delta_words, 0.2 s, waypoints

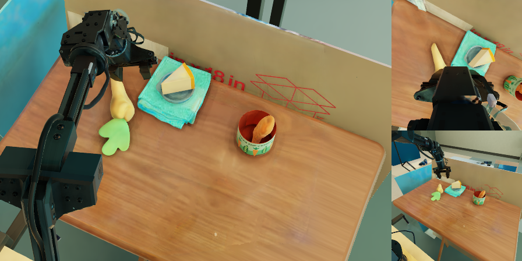R -104 744 478, 17 97 15, 99 -17 -1, 37. Camera 847, 0 90 45, 100 0 0

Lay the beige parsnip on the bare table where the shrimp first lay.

R left 33 down 35 away 15 tipnear 10 ccw 14 tipleft 9 open 1
